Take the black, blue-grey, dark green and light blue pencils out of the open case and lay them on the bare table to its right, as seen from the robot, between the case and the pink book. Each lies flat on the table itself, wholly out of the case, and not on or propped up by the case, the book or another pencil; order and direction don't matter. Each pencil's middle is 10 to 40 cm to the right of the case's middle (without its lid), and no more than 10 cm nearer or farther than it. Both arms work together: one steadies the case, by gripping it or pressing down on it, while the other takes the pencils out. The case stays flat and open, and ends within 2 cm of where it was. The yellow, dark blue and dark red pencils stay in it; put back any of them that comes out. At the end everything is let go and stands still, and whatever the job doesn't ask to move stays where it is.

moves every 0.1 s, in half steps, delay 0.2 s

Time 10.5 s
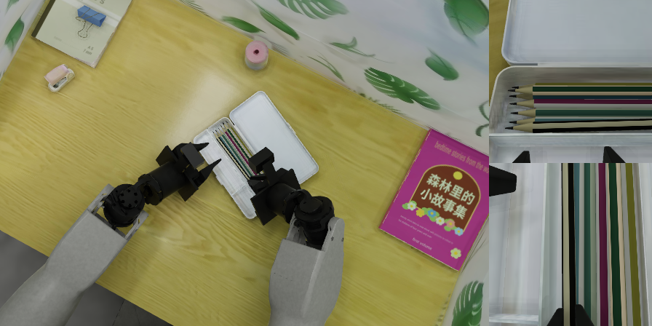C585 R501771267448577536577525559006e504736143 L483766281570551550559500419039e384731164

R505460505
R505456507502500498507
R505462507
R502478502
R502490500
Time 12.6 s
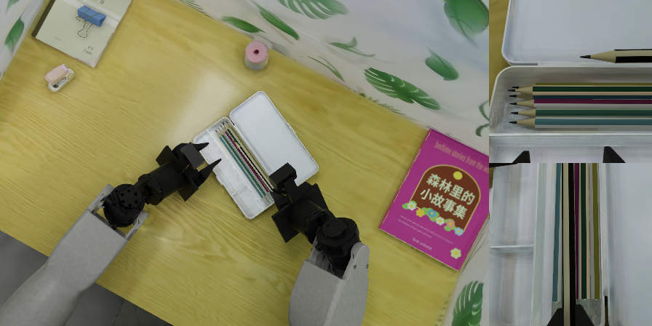C585 R515759259455579542579513560006e511737134 L483766281569551550559500419039e384731164

R604516412517500478500
R592524421515500480500
R586532424510500483500
R557546447505500491500
R530558465
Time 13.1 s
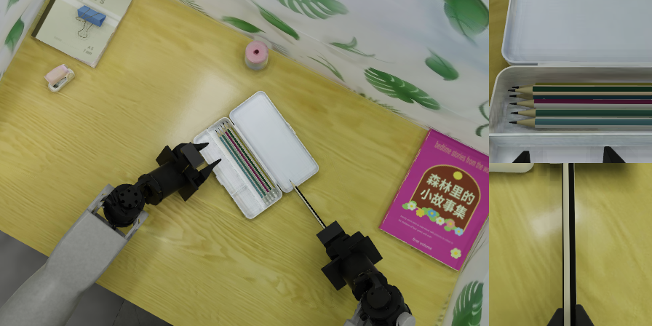C585 R542762240471579554580489559006e515735113 L483766281569551550559500419039e384731164

R508550487
R499542494
R498524502
R498514504
R500506504
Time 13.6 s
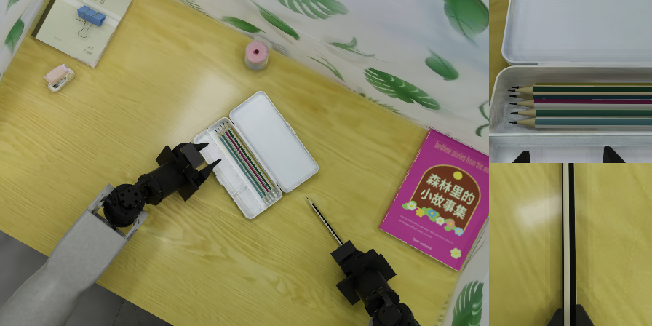C585 R549772233474580554579485559006e515733107 L483766281569551550559500419039e384731164

R498504502
hold
R498504500
hold
hold
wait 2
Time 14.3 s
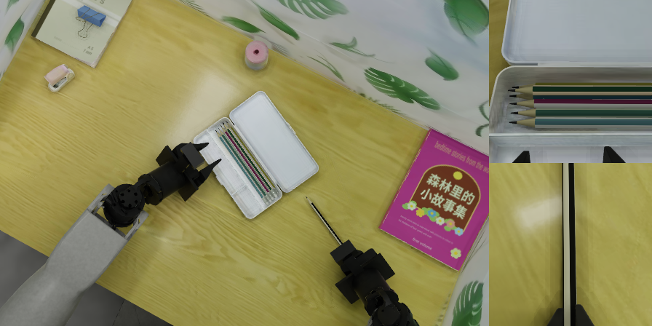C585 R549773234474579555579485559006e515733107 L483766281569551550559500419039e384731164

R500500500500500500514
R500500502500500500506
hold
hold
hold
hold
